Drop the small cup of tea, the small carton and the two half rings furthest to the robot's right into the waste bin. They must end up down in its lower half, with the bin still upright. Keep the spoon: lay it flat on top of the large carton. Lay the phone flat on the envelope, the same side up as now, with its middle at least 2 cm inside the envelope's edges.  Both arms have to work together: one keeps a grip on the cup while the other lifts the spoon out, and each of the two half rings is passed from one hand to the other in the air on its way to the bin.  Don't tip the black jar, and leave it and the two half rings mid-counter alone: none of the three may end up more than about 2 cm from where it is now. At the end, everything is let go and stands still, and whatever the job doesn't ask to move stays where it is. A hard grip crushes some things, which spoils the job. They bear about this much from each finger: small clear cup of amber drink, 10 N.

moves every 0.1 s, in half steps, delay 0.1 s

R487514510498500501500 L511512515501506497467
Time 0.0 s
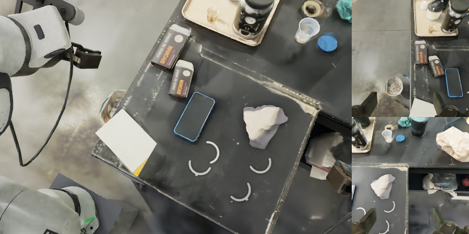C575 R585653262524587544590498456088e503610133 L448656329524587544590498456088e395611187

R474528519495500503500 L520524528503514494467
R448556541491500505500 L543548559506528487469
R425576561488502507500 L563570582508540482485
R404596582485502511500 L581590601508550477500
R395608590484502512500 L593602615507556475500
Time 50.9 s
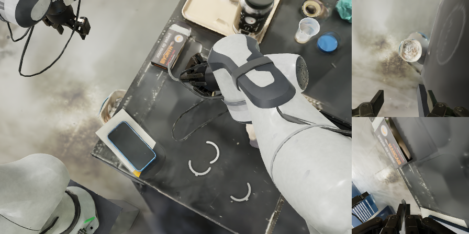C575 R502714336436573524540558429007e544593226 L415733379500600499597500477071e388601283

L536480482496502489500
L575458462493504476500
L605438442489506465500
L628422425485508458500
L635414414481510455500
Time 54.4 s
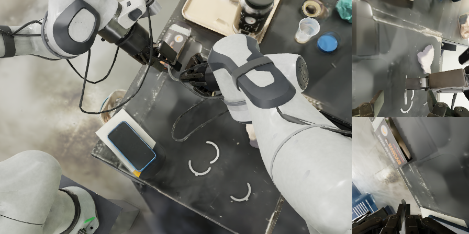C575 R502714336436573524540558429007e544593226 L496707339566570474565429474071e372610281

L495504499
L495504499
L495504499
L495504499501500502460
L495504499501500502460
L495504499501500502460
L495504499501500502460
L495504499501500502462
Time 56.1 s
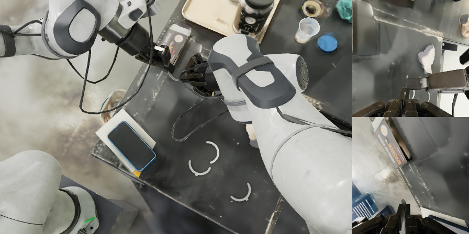C575 R502714336436573524539558429007e544593226 L495707339565571474566430474003e373610281

hold
hold
hold
hold
hold
R504498502
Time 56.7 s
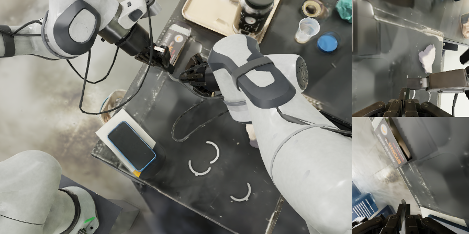C575 R502714336436573524540559429007e544593226 L495707338565571474566430474003e373609281

R504498502
R504498502
R504498502
R504498502
R504498502
R504498502
R504498502
R504498502502500499521
R504498502502500499521
R504498502502500499521
R498500501500500500509 L504498502
R489502497 L509494504
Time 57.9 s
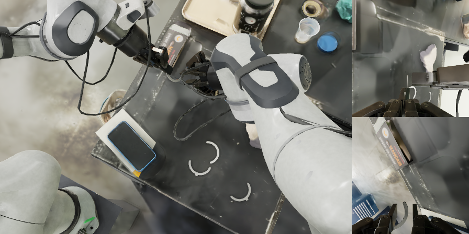C575 R504714336436573525539559429028e544593226 L494708338565572474567430475003e373609280

R486504496 L511494503
R486504496 L511494503
R488504495 L511494503
R491504496 L511494503
R494504497 L509494504
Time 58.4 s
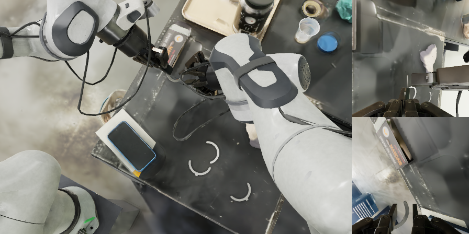C575 R503714336436573525540559430028e544593226 L494708338565572474567430474003e373609280

R499504498 L507496505
R516490491 L503496505
R532474484 L501496506
R564476450499488489500 L484482512
R591478413495478480500 L468468513
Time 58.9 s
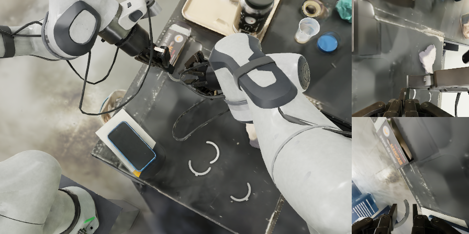C575 R504713336436573524540559430028e544592224 L495707339565572475567430474003e373609280

R606510375494462465500 L426464531501502506497
R607540349491454457500 L384464543503502514497
R600564337493446451500 L350498560509502527497
R597576334494440446500 L328538570514502540497
R597578339500436443500 L325568572517502550497
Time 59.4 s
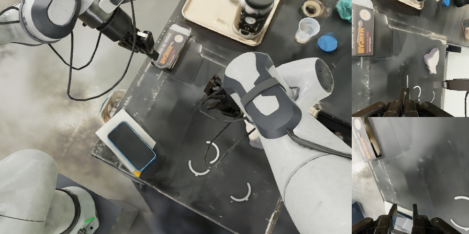C575 R522720312452587505571543444028e541588216 L478703349561576478571435472003e372607275

R599576347506434439500 L326584574517504555497
R598572357512432436500 L326586574518504559497
R595568360514430437500 L323584578518504559497
R586562368515440445500 L325580581518504559497
R579558372514450455500 L328578586518504559497
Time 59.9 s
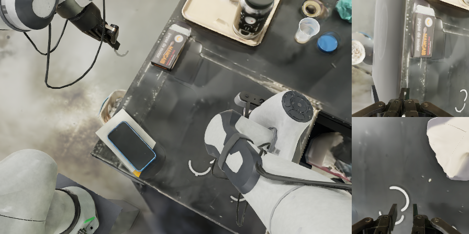C575 R539737287487599497597512480028e538585210 L448718363536592487586462467003e379601275

R571552386508466470500 L340570582517504555497
R563548397505478481500 L349564579517502550497
R557538419503488489500 L372550566515500542497
R550530435501492495500 L388542557514498536497
R541522451501494497500 L412530543510498529497
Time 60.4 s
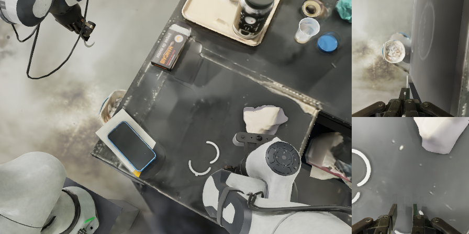C575 R549747268499600499600501492028e537584207 L424730376510599496592490462003e386600281

R533520461501494497500 L429522533508498523497
R528518468502492499500 L451512523504498516497
R524520470502494499500 L468506516504496511497
R516516479502494499500 L475504512503496510497
R509514488 L478502510502496508497
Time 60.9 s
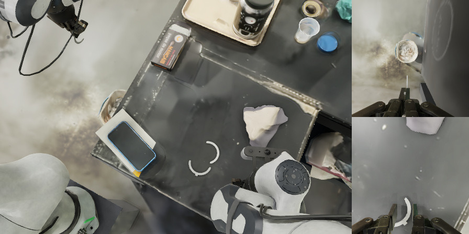C575 R555749261501600500600499493028e539584207 L418733380503600499592497462003e387601284

R502510496 L479502507502498508497
R500510500 L479502507502498508497
R501508502 L482502505501498506497
R501508502 L489502504
R501508502 L494502501
